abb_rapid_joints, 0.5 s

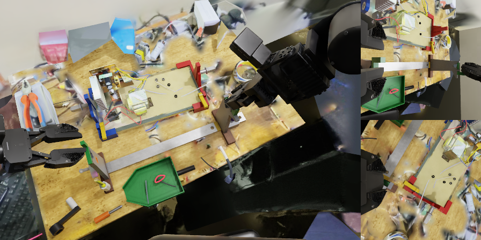R joints -82 -61 74 -111 -108 68 -25, 460 -185 202, 33 28 -90, 64 -77 0, 0. L joints 136 99 123 -105 49 5 -54, 418 228 202, 15 -81 -57, -98 -18 -1, 30. Camera 157 24 823, 40 -9 -91, -21 -98 0
T_ROB_R: MoveAbsJ [-82.1,-60.8,74.2,-110.8,-108.5,68.1,-25.0], vmax, fine, tool0;
T_ROB_R: g_MoveTo 0.0;
T_ROB_L: MoveAbsJ [135.8,99.2,122.7,-105.1,49.3,5.1,-53.8], vmax, fine, tool0;
T_ROB_L: g_MoveTo 30.3;

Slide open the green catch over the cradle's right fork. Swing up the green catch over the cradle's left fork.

T_ROB_R: MoveAbsJ [-80.6,-65.7,74.3,-117.6,-111.5,66.2,-28.2], vmax, fine, tool0;
T_ROB_L: MoveAbsJ [136.2,99.8,122.1,-104.9,49.2,6.9,-53.5], vmax, fine, tool0;
T_ROB_L: g_MoveTo 5.5;
